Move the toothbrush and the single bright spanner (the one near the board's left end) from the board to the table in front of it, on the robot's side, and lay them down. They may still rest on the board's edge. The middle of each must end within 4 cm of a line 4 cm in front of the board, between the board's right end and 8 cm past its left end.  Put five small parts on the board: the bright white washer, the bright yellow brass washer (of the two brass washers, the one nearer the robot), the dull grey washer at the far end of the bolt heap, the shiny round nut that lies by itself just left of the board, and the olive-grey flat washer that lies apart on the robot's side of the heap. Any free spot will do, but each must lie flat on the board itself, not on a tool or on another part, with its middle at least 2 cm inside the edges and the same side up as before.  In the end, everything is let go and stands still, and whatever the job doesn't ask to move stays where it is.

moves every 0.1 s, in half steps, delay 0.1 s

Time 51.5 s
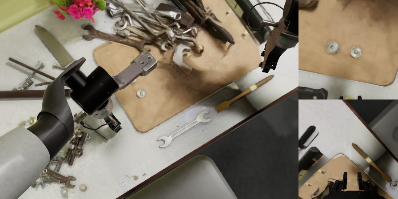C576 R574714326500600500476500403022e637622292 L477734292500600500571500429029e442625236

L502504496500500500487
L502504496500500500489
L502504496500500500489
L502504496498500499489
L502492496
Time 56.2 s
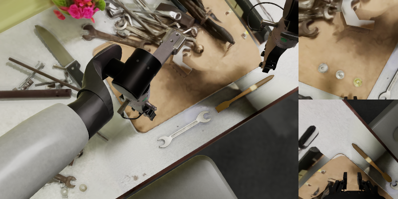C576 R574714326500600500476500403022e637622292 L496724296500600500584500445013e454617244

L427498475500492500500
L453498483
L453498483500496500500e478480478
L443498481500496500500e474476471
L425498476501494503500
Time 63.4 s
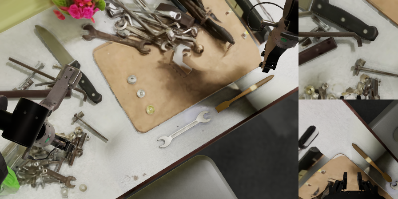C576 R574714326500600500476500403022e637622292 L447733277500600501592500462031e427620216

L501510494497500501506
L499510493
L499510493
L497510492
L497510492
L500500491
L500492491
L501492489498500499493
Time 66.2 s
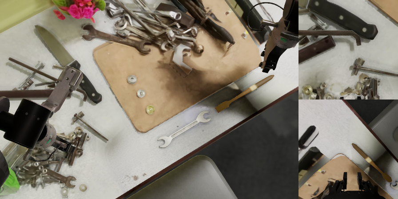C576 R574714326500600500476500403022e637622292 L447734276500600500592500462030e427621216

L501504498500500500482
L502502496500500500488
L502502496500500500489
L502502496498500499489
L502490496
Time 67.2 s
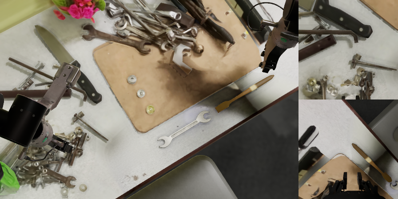C576 R574714326500600500476500403022e637622292 L447726275500600499592500462024e426617214

hold
hold
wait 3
L523492516500506500490
L548486533500512500490
L541488529502510501490
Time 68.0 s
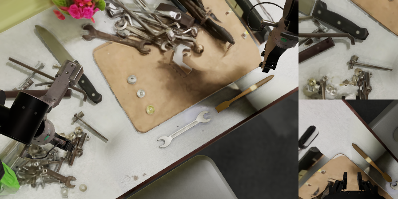C576 R574714326500600500476500403022e637622292 L450724277500600499591500460024e428615215

L539496528502510501490
L550500534500512500490e534490548
L565500541498514499490e543488557
L557498542499514502490
L559500543502514501490
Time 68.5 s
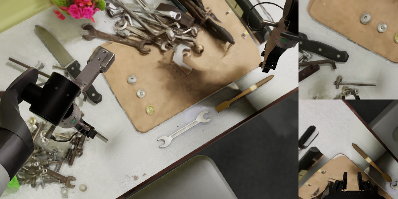C576 R574714326500600500476500403022e637622292 L463723286500600499587500450024e435614226

L563502540501514498490
L563502540500516500490e552496548
L562502542500516500490e558496549
L561500544502514501490
L558500545502514501490
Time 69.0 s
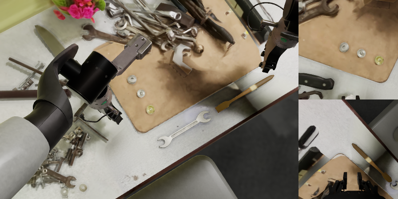C576 R574714326500600500476500403022e637622292 L479723296500600500579500439024e447614238

L564502543500516500490
L562502542500514500490
L562502542500514500490
L565502541500514500490
L559504538500512500490
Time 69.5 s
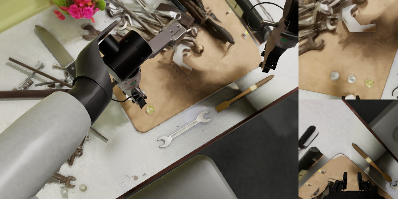C576 R574714326500600500476500403022e637622292 L494723306500600500571500429024e460618247

L556508539500514500490e531562522
L560512541500514500490e509626513
L555514520499506493490
L544530511497504492490e505600498
L531544509498506495490
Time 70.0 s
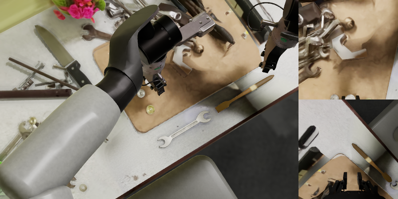C576 R574714326500600500476500403022e637622292 L505724315498600501562503421024e467633251

L528548498496502494490
L520540492494498495490
L508524497
L506516496
L505508498497498501514
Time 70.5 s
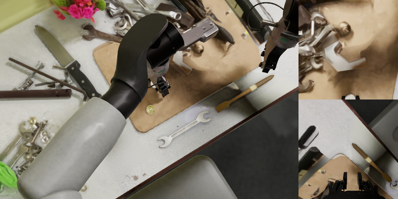C576 R574714326500600500476500403022e637622292 L508732315501600501560501420024e468649249

L503504499497498501507
hold
hold
hold
hold
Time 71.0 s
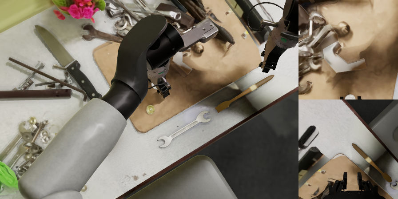C576 R574714326500600500476500403022e637622292 L508733315501600501560500420030e468648249

hold
L501484503
L499470502
L497456505
L496452503
L496468504
L496488504
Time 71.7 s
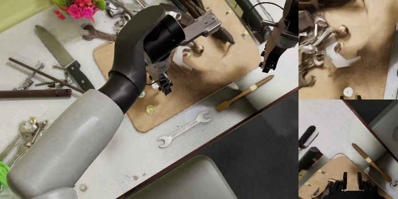C576 R574714326500600500476500403022e637622292 L509725315502600500561499421030e466640250

hold
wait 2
L484500474500506500500
L467500450500512500500
L469500464500508500500
L471500463500508500500
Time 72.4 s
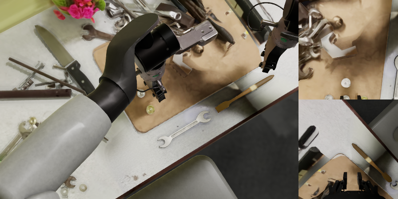C576 R574714326500600500476500403022e637622292 L505724310501600501557500418030e460637248

L467500450500512500500
L458500446500514500500
L459500444500514500500e445468466
L458498441500514500500e447462463
L454498444502514501500
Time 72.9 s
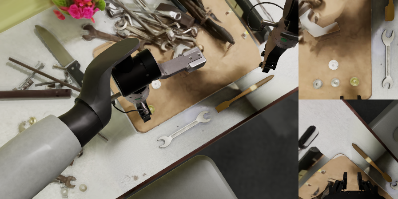C576 R574714326500600500476500403022e637622292 L496724297502600500548499412030e447633240

L455500442500514500500
L456500440500514500500
L457498443500512500500
L458498441500512500500e466460456
L459498439500514500500e470456456
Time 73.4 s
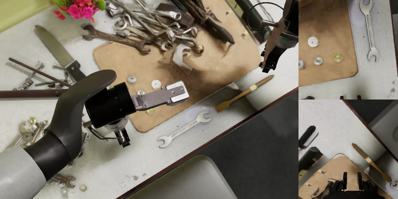C576 R574714326500600500476500403022e637622292 L486724282502600500537500407030e435627229

L455498442501514503500
L457500443500514500500
L459500439500514500500
L458498441500512500500
L461498443498512499500
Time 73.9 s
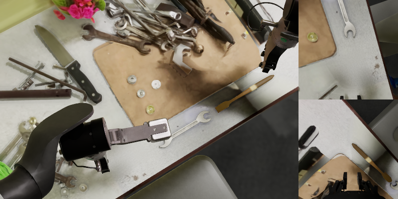C576 R574714326500600500476500403022e637622292 L475724267501600501524500403030e428619217

L466498452500510500500
L471500459500508500500
L479500470500506500500
L483500476500506500500
L486498479
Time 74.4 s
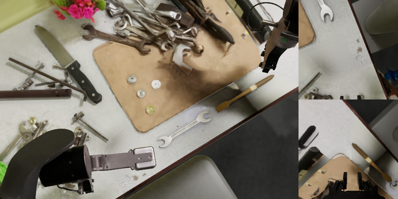C576 R574714326500600500476500403022e637622292 L468724257501600500516500401030e423615206

L487498480500504500500e487514471
L489500486e486518473
L496502485
L495502487498502499500
L494500486
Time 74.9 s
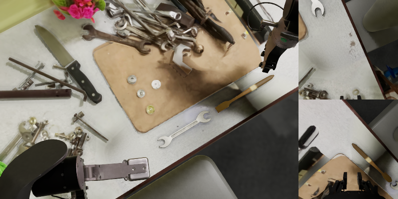C576 R574714326500600500476500403022e637622292 L465724253501600500514500401030e421617201

L492500489500504500500e493512479
L496500494e493514483
L504502497
hold
hold
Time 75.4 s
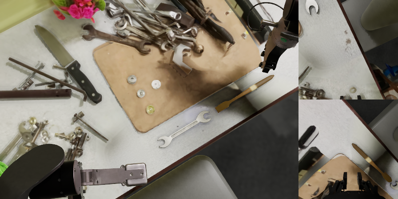C576 R574714326500600500476500403022e637622292 L464724251501600500512500401030e420618198

hold
L502518492
L501534485
L501542485
L502540492e496536500
L499532497e496534498
L502524496
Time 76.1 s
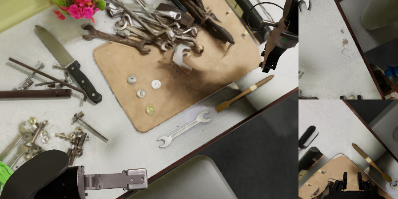C576 R574714326500600500476500403022e637622292 L464732250501600500511500401030e420623199

L498516499
L497510501
L499506502500500500476
L499504502500500500476
L499502497500500500485
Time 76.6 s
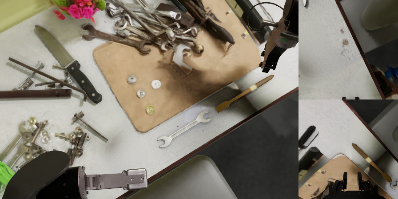C576 R574714326500600500476500403022e637622292 L464734250501600500511500401017e420626199

L498502499500500500494
L500502500500500500494
L500500500500500500494
L500488500
L500476500
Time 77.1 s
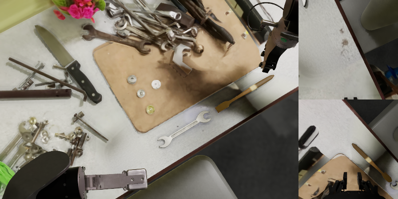C576 R574714326500600500476500403022e637622292 L464734250501600500511500401013e419626199

L499454502
L499440502e496482471
L498460504e497492479
L500486504
hold
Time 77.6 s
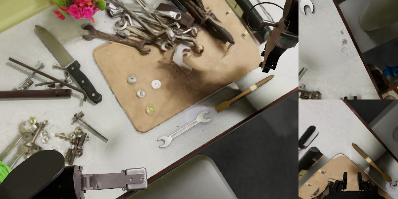C576 R574714326500600500476500403022e637622292 L464725249501600500511500401013e419623196

hold
L520492523
L539486544
L532490538
L532496538
L541500547
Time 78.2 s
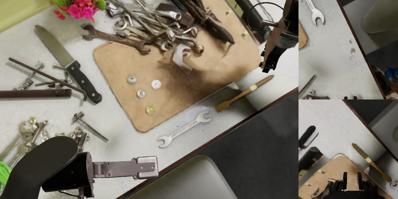C576 R574714326500600500476500403022e637622292 L470723256501600500511500401013e421623203

L550500556
L531500533
L530502535
L540502546
L551502554
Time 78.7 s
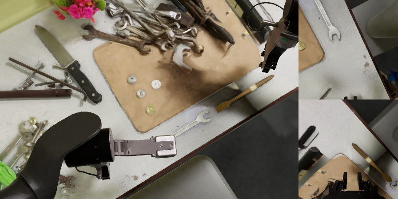C576 R574714326500600500476500403022e637622292 L479723267501600500512500401013e426625216

L532502534
L532502534
L540500545
L551500554
L532502534
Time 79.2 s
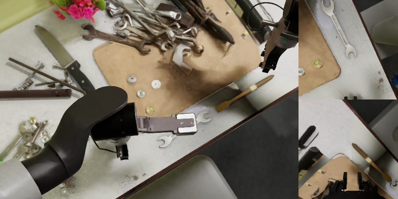C576 R574714326500600500476500403022e637622292 L490723278501600500511500401013e434627228

L532502534
L540502545
L551500554
L532502534
L534502535
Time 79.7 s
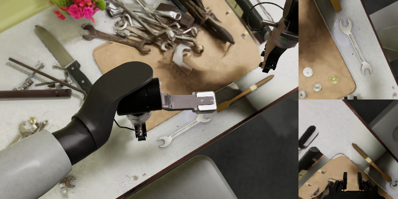C576 R574714326500600500476500403022e637622292 L499723288501600500511500401013e445629238

L542502545
L550500552
L550504552
L549508553
L535508537
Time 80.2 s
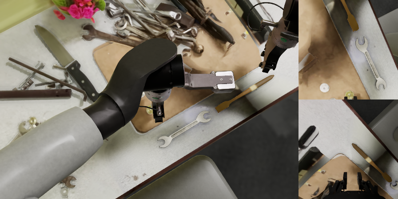C576 R574714326500600500476500403022e637622292 L510723300501600500511500401013e456631246

L521524521
L514542516
L510544507
L504536502
L500522500
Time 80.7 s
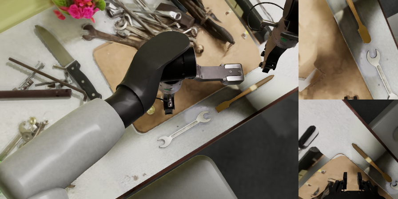C576 R574714326500600500476500403022e637622292 L515730305501600500511500401013e464636250

L500514500
L499506502500500500518e499516497
L499504502500500500518e496514498
L501502498499498497514
hold
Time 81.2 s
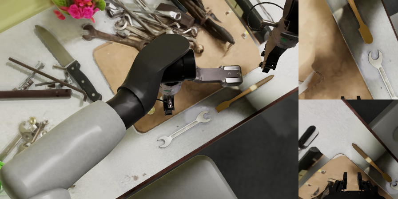C576 R574714326500600500476500403022e637622292 L515732305501600500511500401028e465639250

hold
hold
hold
L503486499
L501472498
L499456502
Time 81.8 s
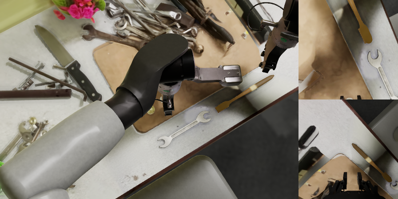C576 R574714326500600500476500403022e637622292 L515731305502600500512500401030e464638249

L498450504
L498466504
L498486504
hold
hold
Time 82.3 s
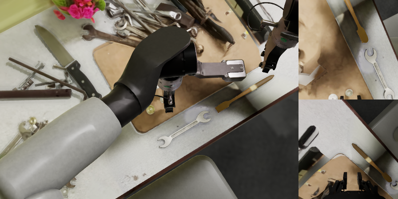C576 R574714326500600500476500403022e637622292 L515724305502600500512500401030e462633249

hold
L472490493
L448482483
L432478480
L433478478
L440482481
L440480481
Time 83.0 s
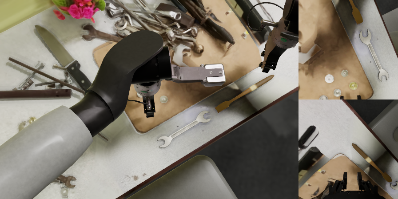C576 R574714326500600500476500403022e637622292 L502720301502600500512500401030e452629243

L436480477
L436480480
L444482483e468468471
L450484484e477466475
L454484489
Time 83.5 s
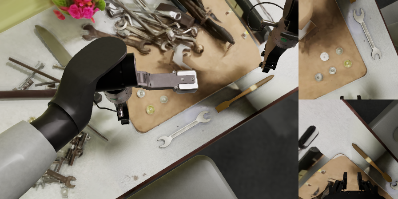C576 R574714326500600500476500403022e637622292 L488715295502600500512500401030e442624236

L467488490
L473492491
L477494493
L480494495
L485494495e499480493
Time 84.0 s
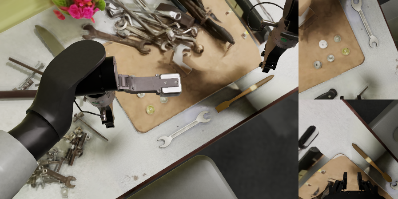C576 R574714326500600500476500403022e637622292 L480713293502600500512500401030e438620231

L485496495e501478494
L482494496
L485496495
L490496497
L494498499
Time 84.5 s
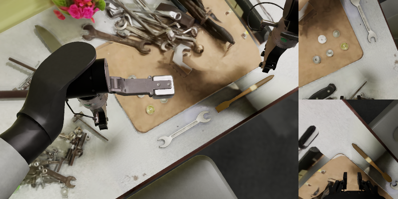C576 R574714326500600500476500403022e637622292 L477712292502600500512500401030e437617229

hold
hold
hold
hold
hold
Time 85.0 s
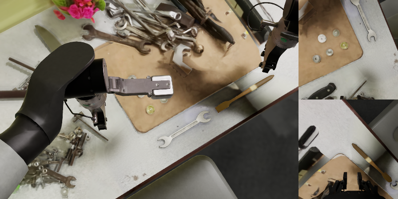C576 R574714326500600500476500403022e637622292 L477712292502600500512500401030e437616229

hold
hold
hold
hold
hold
